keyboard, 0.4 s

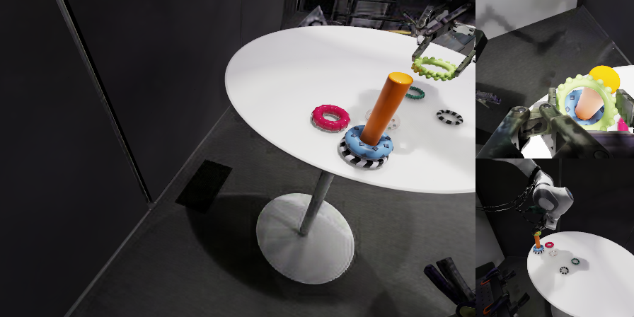R 333 197 406, -55 70 -46, -63 2 78, 65. Camera 414, 0 73 69, 100 -1 0

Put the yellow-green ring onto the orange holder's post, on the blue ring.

> a22 r5 s1 x40
